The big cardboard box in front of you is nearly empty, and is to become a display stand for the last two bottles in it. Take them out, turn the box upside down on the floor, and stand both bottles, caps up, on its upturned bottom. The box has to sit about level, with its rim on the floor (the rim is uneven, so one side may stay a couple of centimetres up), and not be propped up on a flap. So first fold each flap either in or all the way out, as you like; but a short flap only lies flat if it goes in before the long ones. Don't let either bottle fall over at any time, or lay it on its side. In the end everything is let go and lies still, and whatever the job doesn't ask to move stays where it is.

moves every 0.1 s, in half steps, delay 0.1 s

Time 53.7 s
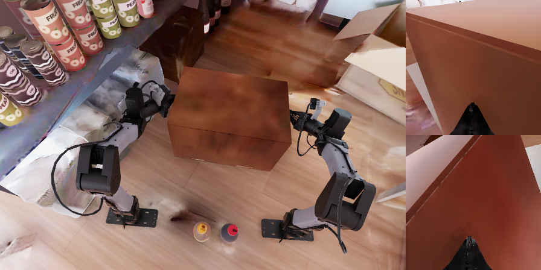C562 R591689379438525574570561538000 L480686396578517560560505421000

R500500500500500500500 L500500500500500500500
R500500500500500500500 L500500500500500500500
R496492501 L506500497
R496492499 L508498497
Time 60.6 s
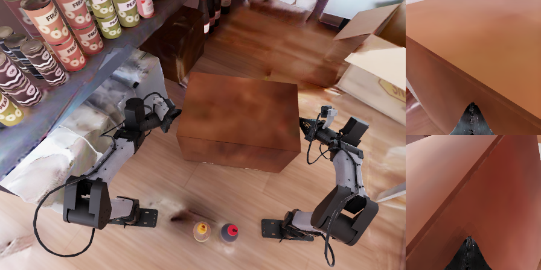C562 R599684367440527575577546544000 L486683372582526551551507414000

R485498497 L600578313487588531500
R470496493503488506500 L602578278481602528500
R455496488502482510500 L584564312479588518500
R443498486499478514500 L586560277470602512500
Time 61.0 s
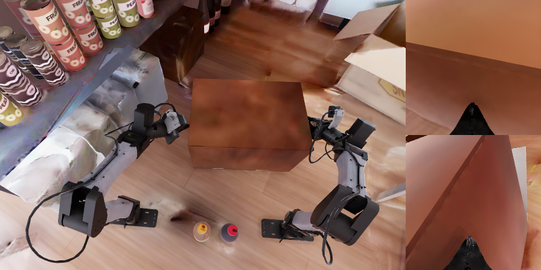C562 R607684369450529581584541537000 L493689360584540537531520407000

R430500484497474517500 L500500500500500500500
R436500483497476515500 L500500500500500500500
R434502483495476515500 L502490512497500492500
R440502482495480515500 L508490509497502492500
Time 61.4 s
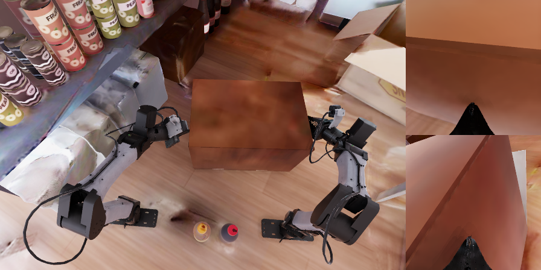C562 R606684369448528581583540539000 L493692357582546534527523406000

R450504483494482513500 L513490504499506492500
R450502483494482513500 L514490501499506492500
R450502483496482513500 L514490501499506492500
R495492485497492505500 L489484498498506490500
R539480489499500496500 L462476493498506490500
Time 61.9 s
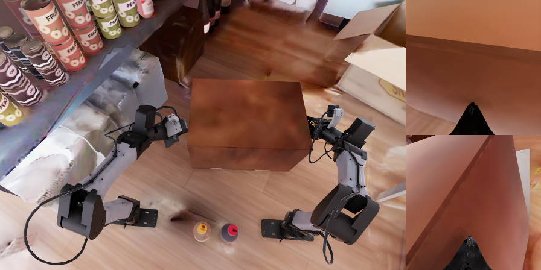C562 R605684369447529580582541539000 L492692357582545535528522406000

R549460477498500490500 L442464480493502485500
R552448464499502484500 L427454466491498483500
R540458454493504485500 L437450455489498484500
R522472453490502488500 L450456448485500482500
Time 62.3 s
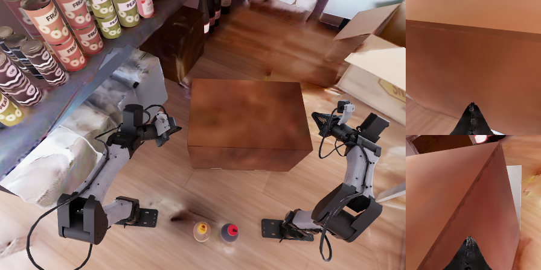C562 R611675367448529580584536541000 L483686356585539536531518407000

R507494462488502492500 L473476462484502489500
R505508473491502496500 L486488476487502494500
R505514481491504497500 L496496487491502497500
R509510484495504497500 L495494495
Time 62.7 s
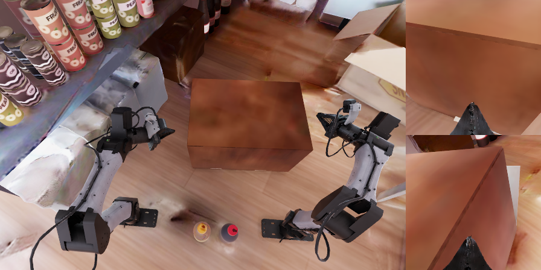C562 R611672364448533579584534542000 L479682351587536534532511406000

R512506488495506497500 L494492499
R512504490497506496500 L494492499
R512504490497506496500 L494492499
R513504492497506496500 L492492499
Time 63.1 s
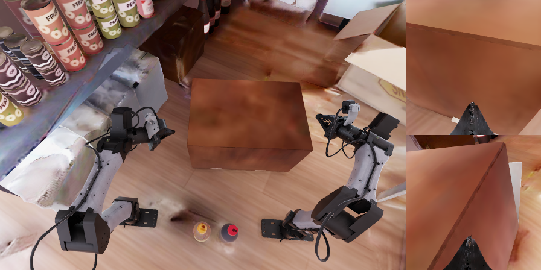C562 R611672363447534578584535542000 L479682350588535533531510406000

R513504492497506496500 L492492499
R513504492497506496500 L492492499
R513504492497506496500 L492492501
R513504492497506496500 L492492501
R513502492499506496500 L494492501
R509502494499504496500 L494492501
R505502495 L494492501
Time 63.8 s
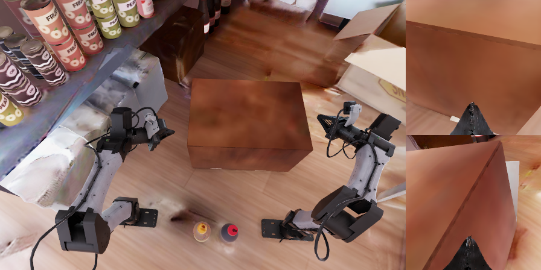C562 R612673363448534579585535540000 L479683350587536533532509406000

R501502496 L494492501
R501500496 L494492503
R504500497 L494492503
R504500497 L494492503
R504500497 L494492503
R504500497 L494492501
R504500497 L496492501
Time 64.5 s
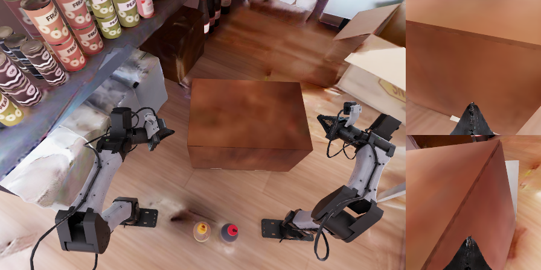C562 R612673362448534579585535540000 L479682350587536533532509406000

L498496500
hold
hold
hold
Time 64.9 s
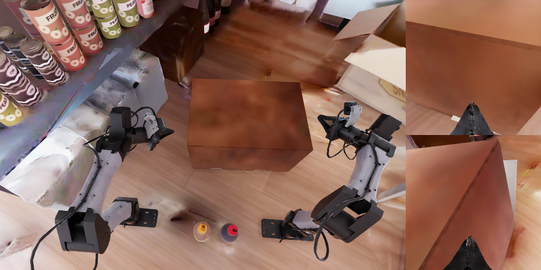C562 R613673362449535579585534540000 L479682350587536533532509406000

hold
hold
hold
hold
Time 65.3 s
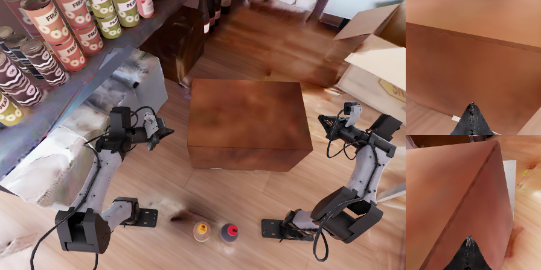C562 R613673362450535579586533539000 L479682351587536533532510406000

hold
R505488503496518489514 L504504457500516498514
R511476506493536475507 L507508415500530498508
R481454495494546467507 L517510369502548498513
R449444489497550462500 L524516339499560496506
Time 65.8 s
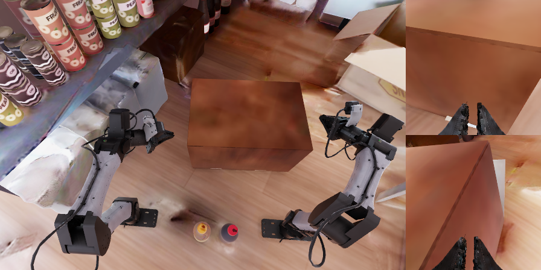C562 R613670361460540582591527531008 L479681345589535527525511404010

R416462473494546469509 L536524327493570497516
R407482460489546475506 L543526323487578498512
R408502454489540486508 L547520323483584505517
R412516451490538490506 L544520325479586510511
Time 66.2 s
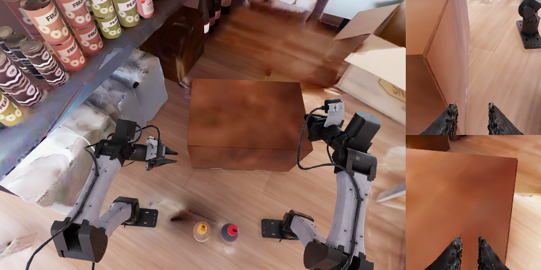C562 R592660354477545586597508522016 L484684322593536496491513401028

R417528446491532494508 L538508328480588514514
R416528442495528497505 L533498332480588516509
R419528435500522500507 L527488345480580514512
R418528431502516502505 L525488355480574514508
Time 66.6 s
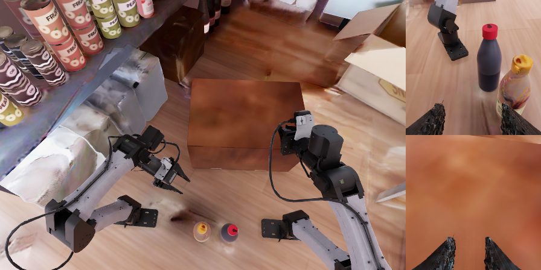C562 R569661342478548585597504524026 L493683295578537450444508418046

R426532426503510504508 L517514391486552513505
R427534422505504505505 L513534425490532510500
R433538412505496505507 L503534463492512510500
R438540404507488507505 L497532482492504512500
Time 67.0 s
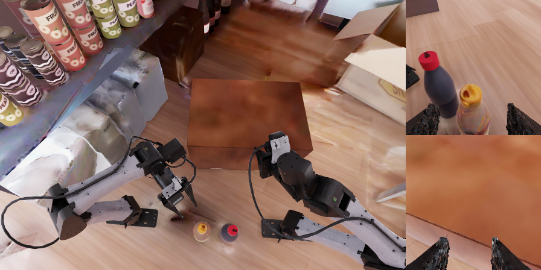C562 R550666325466548581593503537035 L496682278558537428421505439052

R453540397507482507507 L494520489494502511500
R464542391510476508505 L494518489494502509500
R480544388510470508507 L494518489494502509500
R492546386510466508505 L494518489494502509500
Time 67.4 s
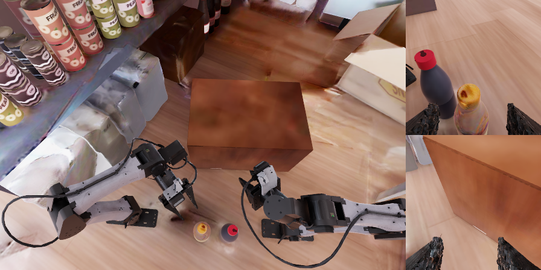C562 R538673303446547570580504559044 L496683278558537427421504439052

R508546385512462510506 L494518489494502509500
R516544385512458510500 L494518489494502509500
R525546390514456512500 L494518491494500509500
R528546397514456512500 L495514495496500509500
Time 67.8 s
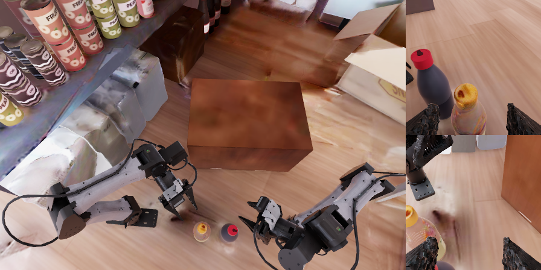C562 R537680278423544546554505584051 L495684277557537427420502440052

R519550423510468510500 L498508498
R511550447506480509500 L500504500
R503530485505494507500 L500504500
R500512498509500504500 L500504500
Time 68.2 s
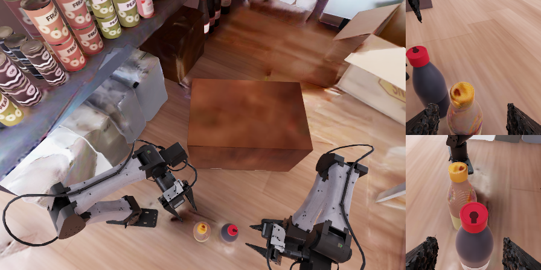C562 R541690263415544528533503594051 L495685277556537426420500440052

R496500503507502507500 L500504500
R496498503507502507500 L500504500
R496498503507502507500 L500504500
R496498503507502507500 L500504500
R496498503507502507500 L500504500
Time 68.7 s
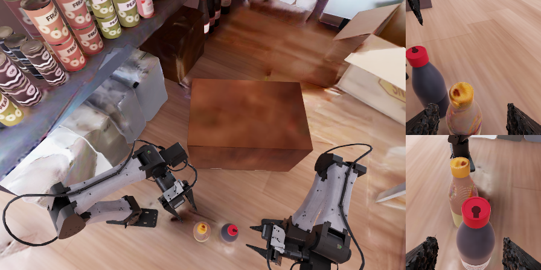C562 R541690263415545527532503595051 L495685276556537426420500440052

R496498503507502507500 L500504502
R496498503507502507500 L500504502
R496498503507502505500 L500504502
R498498502505502503500 L500504502
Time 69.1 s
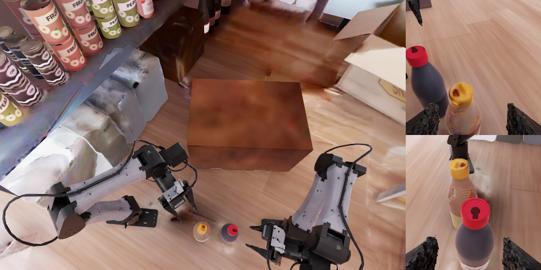C562 R541691263414543528532502595051 L495685276556537426420499440052

L500504502
L500504502
L500504502
hold
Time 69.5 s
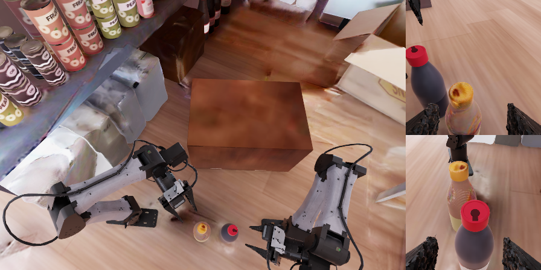C562 R541690263414542529533502594051 L495685276556537426420499440052

hold
hold
hold
R479508498500490500500 L526518497503494495500
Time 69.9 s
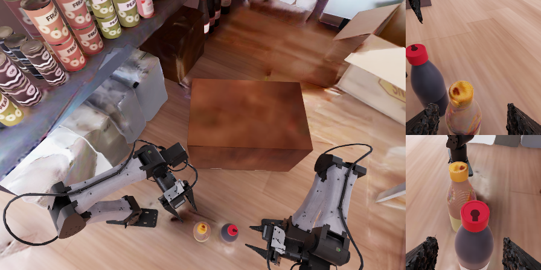C562 R541690263414541530533501594051 L495686276556538426420499440052

R456516494498480500500 L552536495507488493500
R435522500494480503500 L565554480506488491500
R419516488489478508500 L575550476508486486500
R420514474493478507500 L575546476506490487500
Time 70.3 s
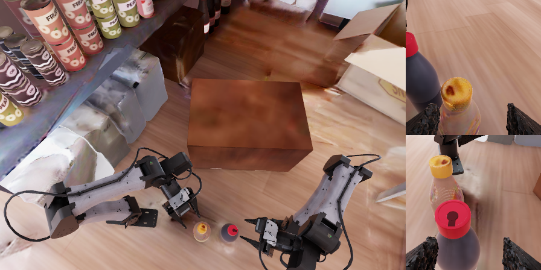C562 R537696270416542533536498593051 L498695272554540426420496439052

R427512468491480508500 L573540477504492487500
R443500468490482510491 L559524487502494487489
R454496470490488510491 L546518494501496492489
R467490475490490510460 L529504501503496491460
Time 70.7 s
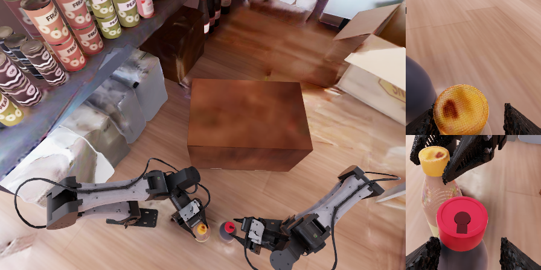C562 R530702271416544533534495594045 L505704266554540426421496439045

R476486480489492508460 L516502499503498493460
R483484487489494508465 L508496499503500493467
R486484490492498510466 L504494497501502492467
R496432503494502513466 L491440497494508489467
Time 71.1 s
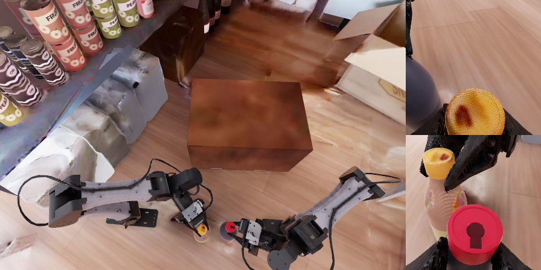C562 R528702270416543532533495594035 L507704266555540426421495439033

R505380515497508517490 L479388496487514486490
R513334528492504514490 L486340511489508486490
R512298534485502517490 L499300527494502477490
R517292550481504520490 L512296557502482479490
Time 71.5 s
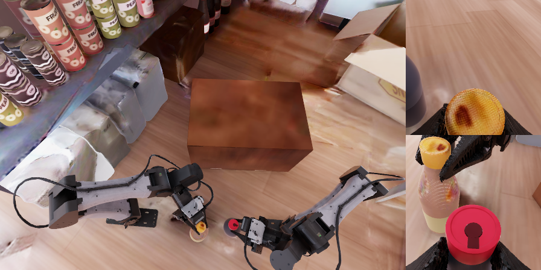C562 R531693272418547534534491594034 L507696268554541426422490438033

R525308560484504515490 L516318578508466490490
R533326567490506512490 L514334591508452499490
R534328567492506514490 L518344600509440503490
R533326567497510517490 L518346609506430501490
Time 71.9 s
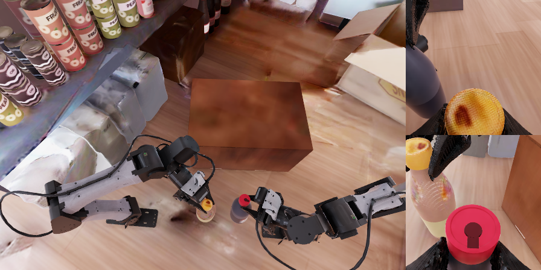C562 R537668287423548543547497588034 L511669282568543441436497424033

R531320568500512520490 L517340615506422497490
R535316571504518524490 L514334621506414491490
R538314572509524525490 L511328626506408487490
R541310572515528528490 L508326633507402481490
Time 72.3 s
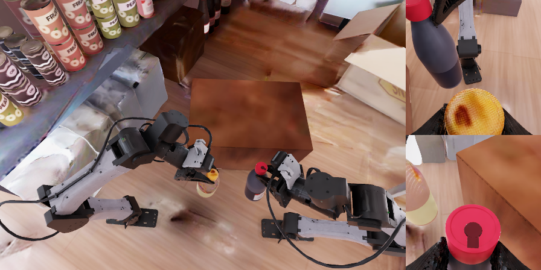C562 R547648304438552559567497574034 L514648298583548472469498405033

R542308574520532531490 L503324640508398476490
R544302584533534537490 L501324652512398465490
R543296592546534538490 L497322663517398458490
R542312608561526536490 L500334671523406447490
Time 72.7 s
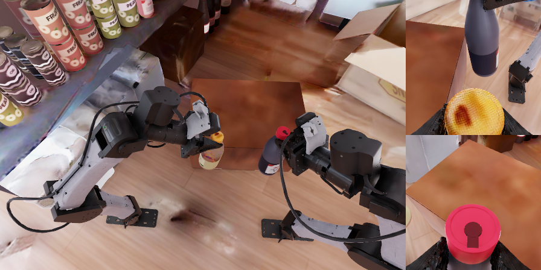C562 R557628320458550576587498550034 L517629318588546513515501401033

R542320618575518533490 L502340679530414440490
R542362618576508525490 L498380667534430441490
R532388620576498517490 L498396657540444442490
R515414595567488512490 L500424612540468450490
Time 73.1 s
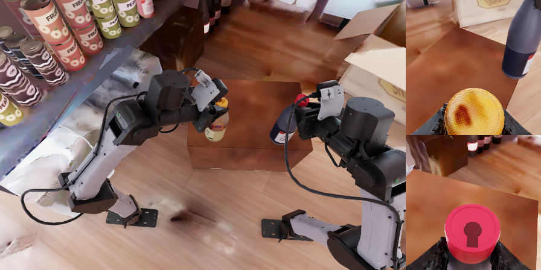C562 R571624341478544587597499525034 L520626341579541546549502413033

R504418566563484509490 L500432569537486459490
R491400530562484507490 L495412529536494461490
R489398508556488506490 L485408509532496466490
R488436500533490504490 L485448505519496482490
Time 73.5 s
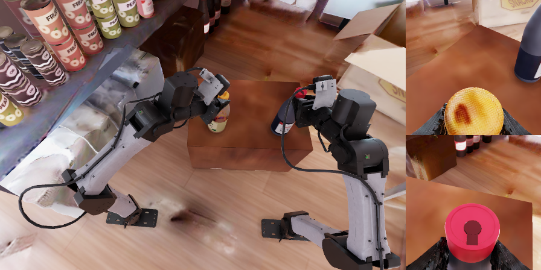C562 R576633353481542589598499522034 L522635353576538553557502418033

R490472502514490501490 L487488506507496495490
R489484506509490503490 L492498510504496499490
R487492508506490501490 L494508513500496502490
R487480508506490501540 L494496513502496502540
R487468508506490501540 L494484511502496502540
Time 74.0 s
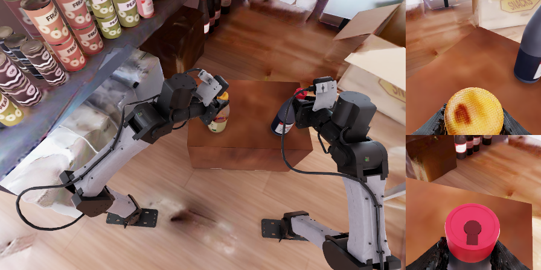C562 R576633352481541589598499522036 L521635353576537553557502418036

R489466508507490503540 L494482511502496502540
R488452502515490503513 L494468513506496497514
R494438477519490503508 L475456498509496492509
R500428455521490504500 L459446485511496492500
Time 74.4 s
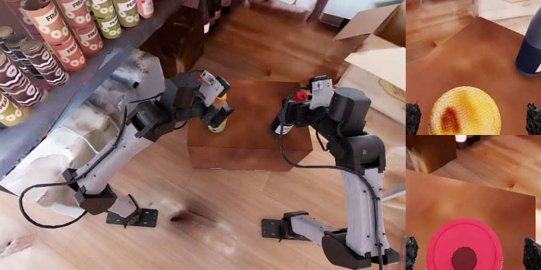C562 R575636354481547586598500522082 L522638353574542552557502418082

R507414428521490504500 L433436467511496492500
R511406403523488504500 L411420449512496490500
R504408400523486504500 L406414444514496487500
R497420407521484502500 L415420446512498488500
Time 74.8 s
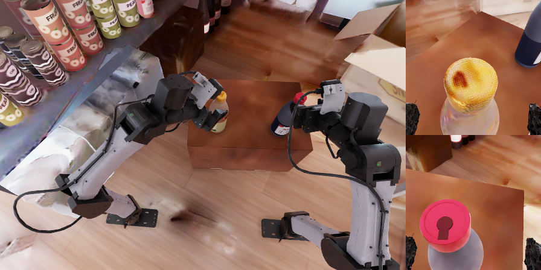C562 R580631345484546587598500518083 L514635348573544553558502418083

R487442439517482503500 L445440467510498490500
R480458467514482501500 L469456485509498492500
R477466484514482501500 L485464497509500494500
R476460490517482503500 L487462498511500492500
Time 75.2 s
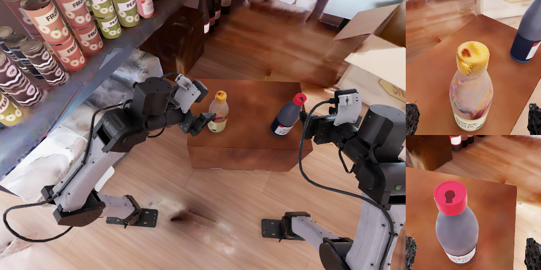C562 R582627337484546588598500518083 L507631343573543553558502419083

R479456494519484503500 L490458500512500490500
R477454494521484502500 L490458502512498490500
R479454496521484502500 L490458502512498490500
R481452495521486502500 L490458502512498490500
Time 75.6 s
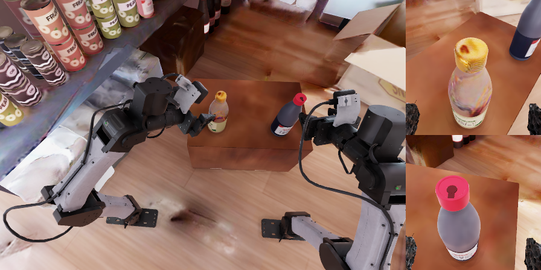C562 R582628336483547587598500519083 L507631343573543553558501418083

R481452495521486502500 L490458502512498490500
R479452496521484502500 L490458502512498490500
R481452495521486502500 L490458502512498490500
R481452495521486502500 L490458502512498490500
R479452496521486502500 L490460502512498490500
R481452495521486502500 L492466501511500492500
R481452495521486502500 L496472501509500494500
R483452497521486502500 L500480502507500495500
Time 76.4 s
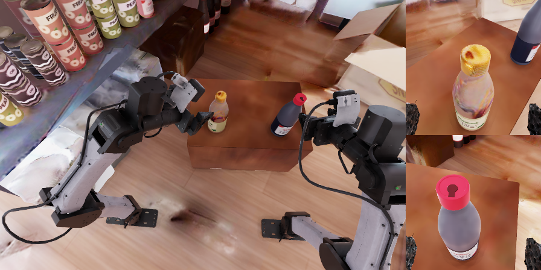C562 R581628336483547587598500519083 L505628343574540554559502419083

R481450495523486502500 L504486501506500497500
R481450495523486502500 L505490503
R481450495523486502500 L505490503
R481450497523486502500 L505490503
R481450497523486502500 L505490503
R481450497523486502500 L505490503
R481450495523486502500 L505490503
R481450495523486502500 L505490503
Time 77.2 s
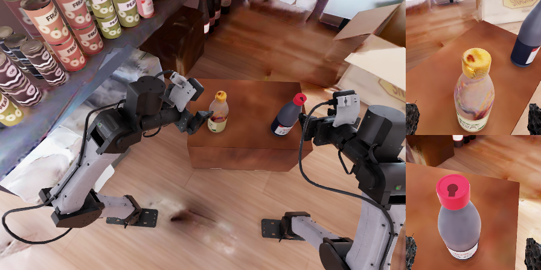C562 R581628336483547587598500519083 L505627343574539555559502419083

R481452497521486502500 L503492504
R483452497521488502500 L502494502
R483452497521488502500 L502496502
R485452497521488502500 L502496502
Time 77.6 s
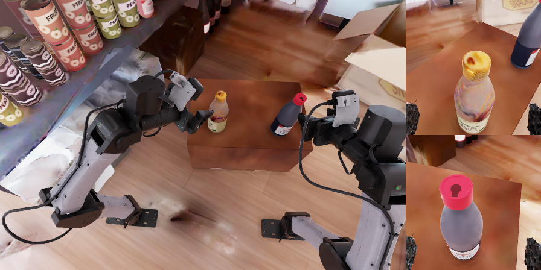C562 R581628336482547586598500521083 L505626343574538555559502419083

R485452497521488502500 L503496504
R485454497521488502500 L502496502
R483454497521488502500 L502496502
R483454497521490502500 L502496502
R483454497521490502500 L502496502
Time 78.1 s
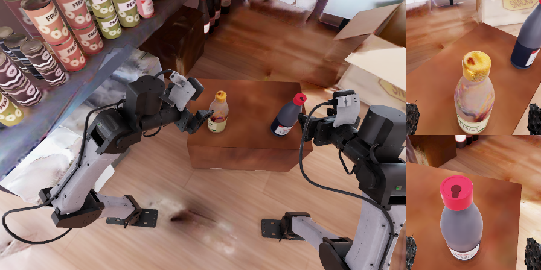C562 R581628336481547587598500521083 L505626343574538555559502419083

R486454499521490502500 L502496502
R487454498521490502500 L502496502
R487454498521490502500 L502496502
R486454499521490502500 L503496504
R483454497521490502500 L503498504
R500500500500500500500 L500500500
R500500500 L500500500
hold
R494492503
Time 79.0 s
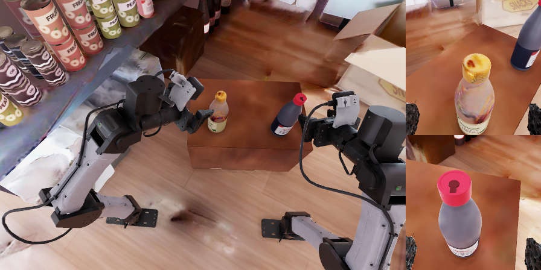C562 R582629335483548586598500520083 L505626343575537555559503419083

R493488505507496503500
R493486505507494503500
R493486505507494503500
R491486506507494503500
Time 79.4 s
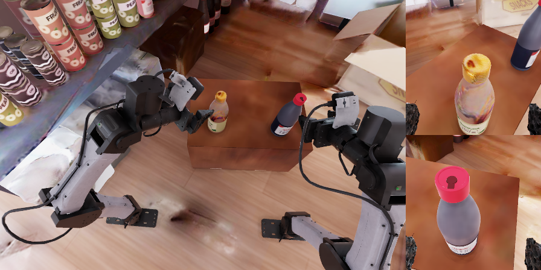C562 R582630335483549585598499519083 L505626343575537555559503419083

R489484506509494503500
R489482506509494503500
R491482506509494503500
R491482506509494503500
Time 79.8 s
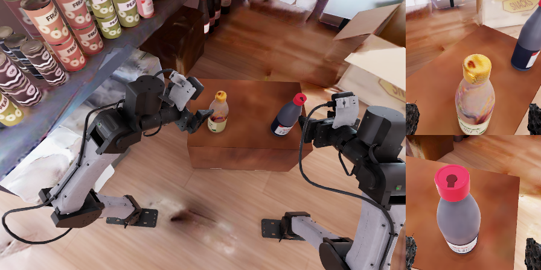C562 R582630335483550585598499519083 L505626343574537556559503419083

R491482506509494503500 L500504500
R491482506509494503500 L502504500
R491482506509494503500 L502506500
R493482505509496503500 L502506500
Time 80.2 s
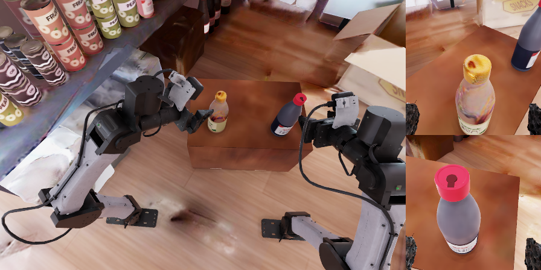C562 R582630335483550585598499519083 L505625343574537556559503419083

R493484505509496503500 L500506502
